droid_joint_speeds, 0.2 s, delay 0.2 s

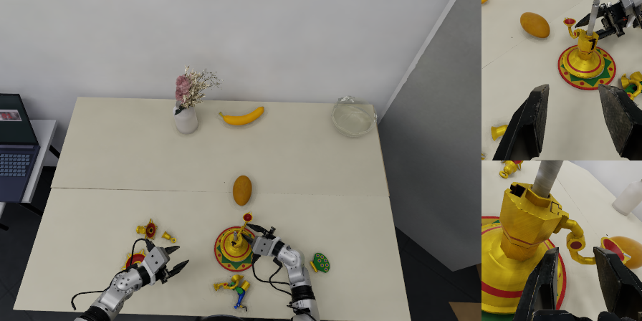R joints -33 -20 12 30 -4 -21 46, 362 -36 59, 53 82 -23, 80 -38 47, 28. L joints -105 109 -126 -27 -77 -9 -25, 262 148 150, 56 -69 -46, -78 -63 1, 42. Camera 72 -42 1107, 46 3 -89, 3 -100 -2

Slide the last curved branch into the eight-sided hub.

[0.56, -0.36, -0.27, -1.28, 0.42, 1.11, 0.19, 0.66, -0.03, -0.51, 0.06, 0.18, -0.27, 0.37, -0.23, 0.48]
